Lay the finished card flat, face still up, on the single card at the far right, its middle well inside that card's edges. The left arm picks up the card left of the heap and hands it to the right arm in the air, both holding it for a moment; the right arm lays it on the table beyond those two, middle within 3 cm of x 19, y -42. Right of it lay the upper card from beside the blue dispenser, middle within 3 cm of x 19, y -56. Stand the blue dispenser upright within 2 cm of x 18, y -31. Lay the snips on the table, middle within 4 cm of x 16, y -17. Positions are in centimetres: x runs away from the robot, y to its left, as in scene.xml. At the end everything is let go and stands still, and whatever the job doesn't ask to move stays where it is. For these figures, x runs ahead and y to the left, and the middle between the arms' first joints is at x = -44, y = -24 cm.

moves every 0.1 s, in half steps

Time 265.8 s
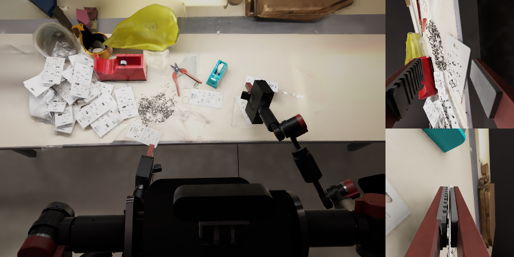C573 R557779384482551584515417554002e615761270 L460788316512541590485591461044e400752200

R586504585497516499498
R586504585497516499498
R561520569498512501498
R536536555500508500498
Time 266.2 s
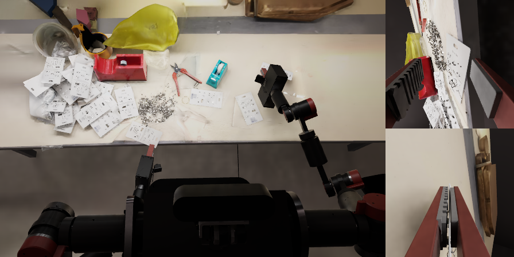C573 R573783400491553585521418553002e617757278 L460788316512541590485591461044e400752200

R516536530
R504530509
R499518503500498500514
R501508502500500500510
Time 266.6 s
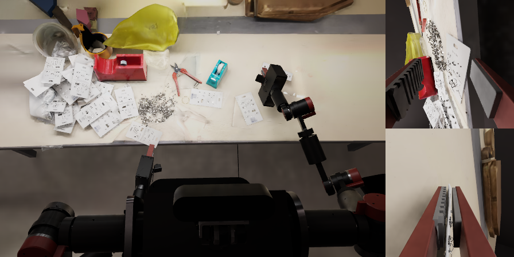C573 R575788403492553585521418553009e617757279 L460788316512541590485591461044e400752200

R501504502500500500518
R498504501500500500511
R500504500500500500518
R501504502500500500512
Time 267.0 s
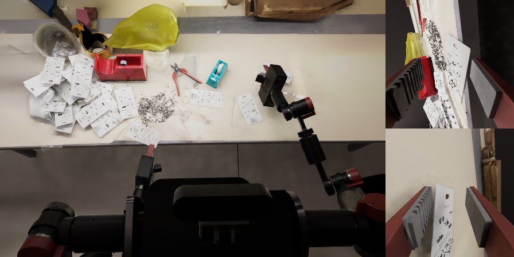C573 R575789403492553585521418553033e617757279 L460788316512541590485591461044e400752200

R501504502500500500517
R500504500500500500512
R500502500500500500505
hold
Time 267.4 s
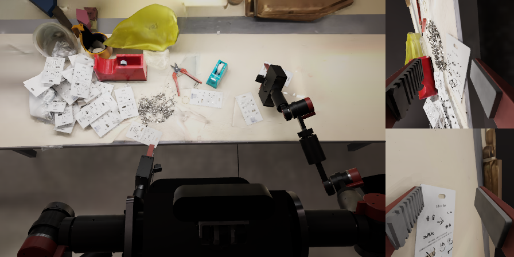C573 R575789403492553585520418553047e617757279 L460788316512541590485591461044e400752200

hold
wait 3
R496500491 L500514504501496502500
R493500481 L499528509501492504500
R490498474 L500538523502490506496
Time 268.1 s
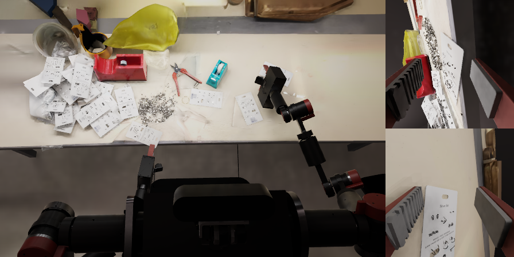C573 R574789401492552585520418553047e617758277 L460792318508541591485591461044e403753202

R489494472 L502544533502490506500
R489478470 L501530536501494502492
R489466470 L500514534500498500494
R496462463502494499500 L501498519500500500489
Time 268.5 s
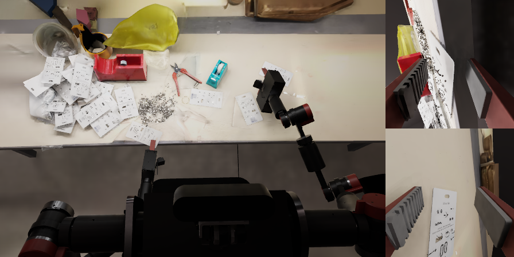C573 R571784394490552585520418553047e618759273 L460797324504540591485591461033e408757207

R504464455503490497500 L502488506500500500492
R518476442504482494500 L501484502500500500487
R527484432508476493500 L501484502500500500490
R534490427508474493500 L500484500500500500487
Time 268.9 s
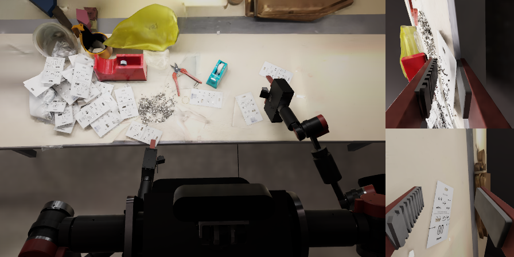C573 R574778382480549585510415551047e632758264 L461794325504540591484591461015e408757206

R532488428507474491500 L500482500500500500491
R535488429507474491500 L500484500500500500488
R534488427507472491500 L500486500500500500492
R536490426509472490500 L500492500
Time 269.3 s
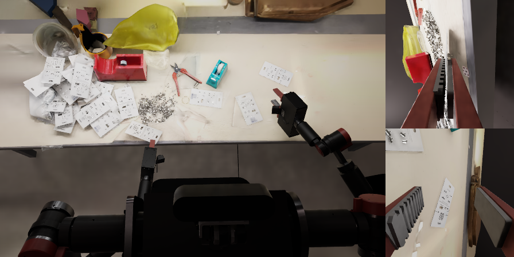C573 R581775367466545582494411546047e654748253 L461791325504540592484591461002e409757206

R534488427510474492500
R536488426507474491500 L500484500
R534488427507472491500 L500470500
R528490444506480493500 L500466500
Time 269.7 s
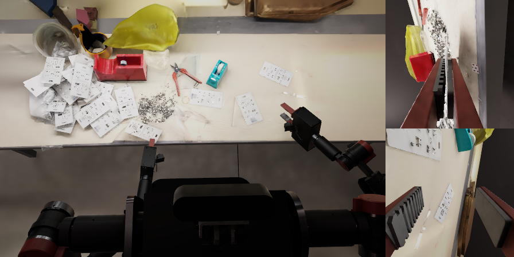C573 R587773351453543577480410538047e672731244 L461786325504540592484591461002e410756205

R522492462505488496500 L500466500e521494483
R510496481503492497500 L500480500e518494485
R505500496 L502496499
hold
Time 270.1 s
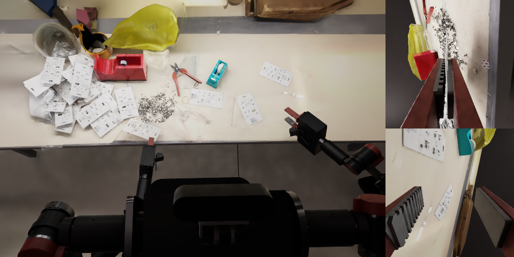C573 R589772348450542575476409535047e676724243 L460783325504540592484591461002e412756203

hold
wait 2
L512498504500502500498
L526496505500506500498
L554492513498514501498
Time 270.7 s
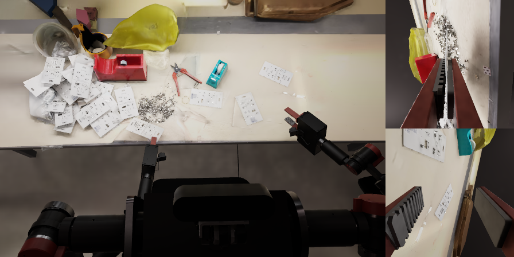C573 R589772348450542575476409535047e676724243 L465782326507541591482590461002e414756204

L581488520497520503498
L598484527497524503498e556516534
L608482529497528503498e563516540
L612482530496528501498
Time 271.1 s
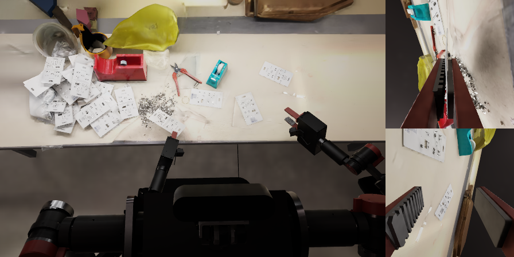C573 R589772348450542575476409535047e676724243 L486780331523543587472589463002e424760212

L612484530496528501498
L612486530496528501498
L610486530497528503498e563506564
L610488530497528503498e568498560
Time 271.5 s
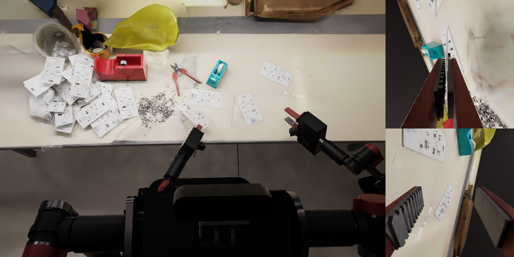C573 R589772348450542575476409535047e676724243 L510777337539547579461587468002e434762227

L612492530494526502498
L612494530495526504498
L612494530497528503498
L610496530497528503498e555480577
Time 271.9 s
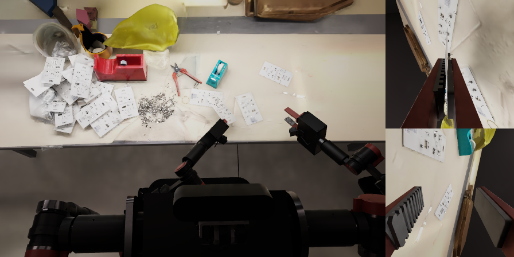C573 R589772348450542575476409535047e676724243 L533777342553551568452584474002e445761245

L610496530497528503498e561472575
L604496526496526501498
L594496526496524501498
L563498519499516503498
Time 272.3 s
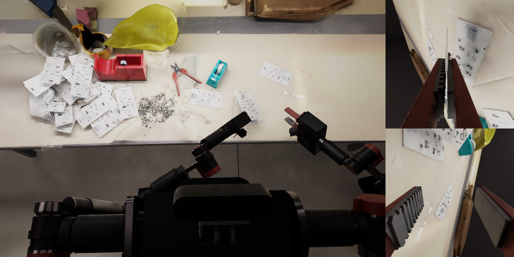C573 R589772348450542575476409535047e676724243 L554778347563554556447582481002e454755260

L537494513500508500498
L517498506
L505496502
hold
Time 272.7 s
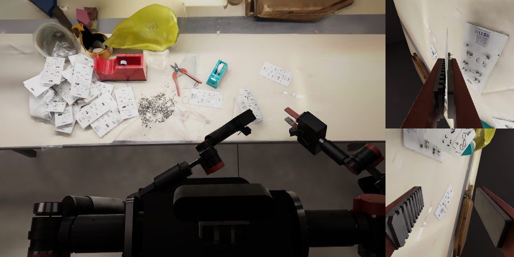C573 R589772348450542575476409535047e676724243 L557777348564554554446582482002e456753263

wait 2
L500510500
L498520501
L498534501
L498546501
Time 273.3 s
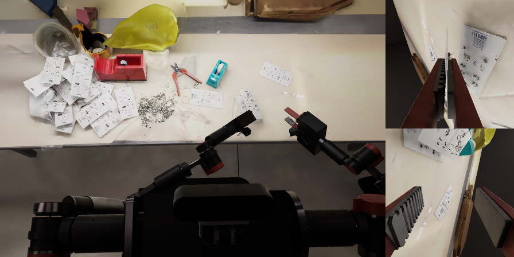C573 R589772348450542575476409535047e676724243 L558782349565554554447583482002e456753263

L498538501
L498524501
L500514500500500500514
L500510500500500500512
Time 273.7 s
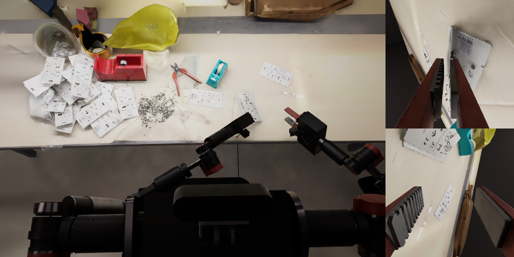C573 R589772348450542575476409535047e676724243 L558786349565554554446583482010e455754262

L500510500500500500523
L500510500500500500515
L500508500500500500522
L501506502500500500514
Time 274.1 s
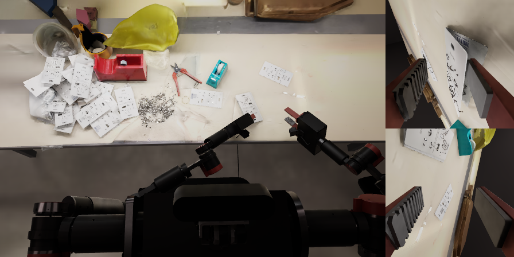C573 R589772348450542575476409535047e676724243 L558788349565554554446583482040e455754262

L500506500500500500506
hold
hold
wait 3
L488500496
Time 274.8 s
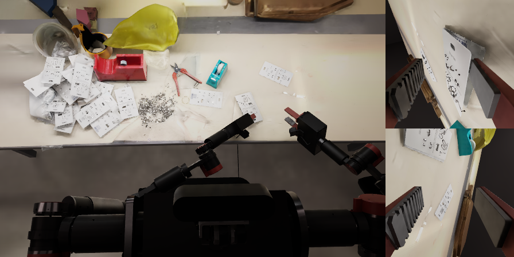C573 R589772348450542575476409535047e676724243 L557789349565553554447583482043e454754262

L476500492
L463488488
L458472486
L441460493498494501500
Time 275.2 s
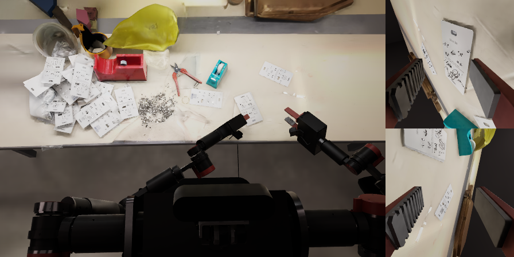C573 R589772348450542575476409535047e676724243 L549784347564553555447583482043e449758259

L426454498494488502500e488512464
L402468512492478501486e495510455
L382484522487468499486
L375488527487466499483
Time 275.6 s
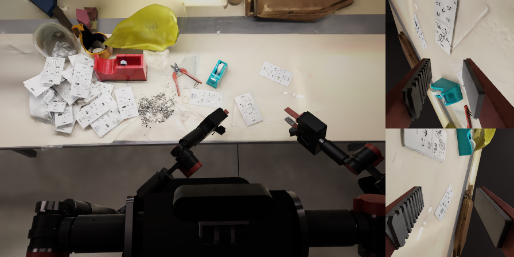C573 R589772348450542575476409535047e676724243 L527778350554558561452581467026e446760252

L375490527487466501489
L373494527487466501486
L375494527489466498490
L377496526489466500488
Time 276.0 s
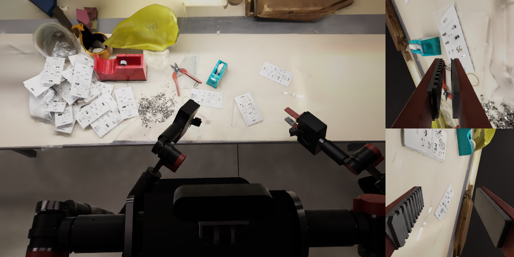C573 R589772348450542575476409535047e676724243 L500776356538563568463577449004e445761249

L378498528487466501493
L380502527487468499500
L382502526489468500500e485502523
L382506526489468500500e481502529
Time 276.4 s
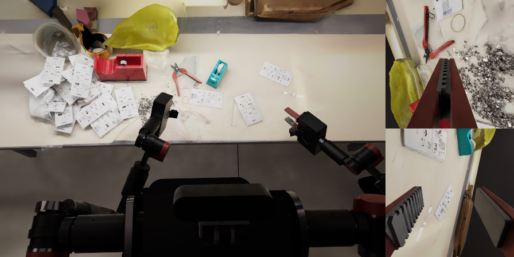C573 R589772348450542575476409535047e676724243 L475777362521570569478572434000e444761251

L380510527489468500500
L384510527489468500500
L384510527487468501500
L392510525489470500500
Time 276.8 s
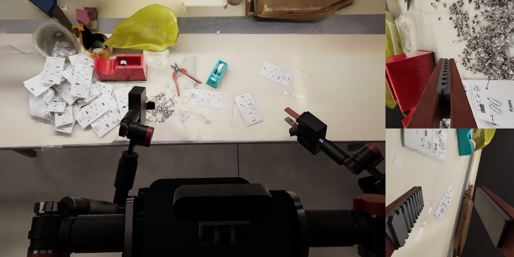C573 R589772348450542575476409535047e676724243 L450780367505575565495566425000e441760258

L400508524491472499500
L431506516493480498500e477498530
L457502510496488500500e480500521
L481502505
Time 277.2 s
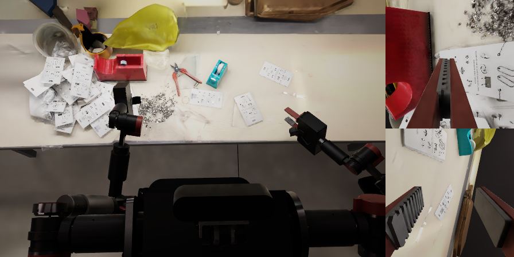C573 R589772348450542575476409535047e676724243 L436781370497579562505562422000e438759263

L494500502
hold
hold
L499514503
L497530503500504500500
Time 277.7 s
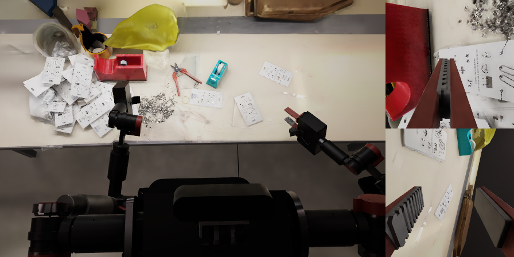C573 R589772348450542575476409535047e676724243 L436783371497579562505562422000e437760263

L495554504
L491570505500506500500
L494556502
L498536501
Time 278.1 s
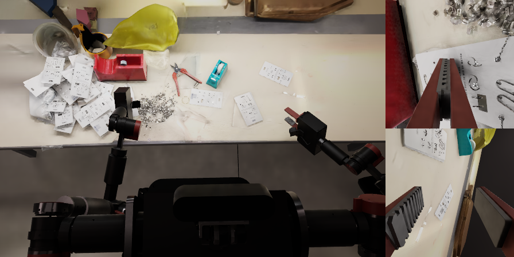C573 R589772348450542575476409535047e676724243 L435794372499578562502562422000e433762259

L504516488
L508508476
L515508456
L519512439
